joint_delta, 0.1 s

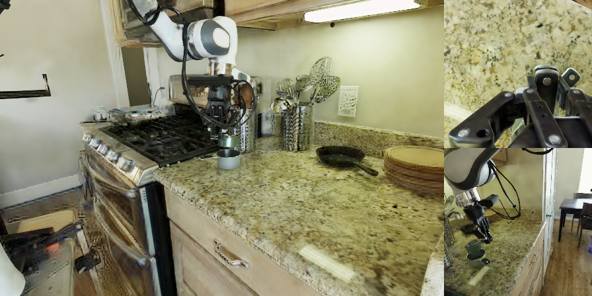R joints 12 26 9 -99 -8 112 -11, 570 192 126, -19 -13 -97, -57 82 0, 26. Camera 216 -484 341, 46 83 -32, 87 -49 -4

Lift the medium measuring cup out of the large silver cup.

R497496499494501506497474
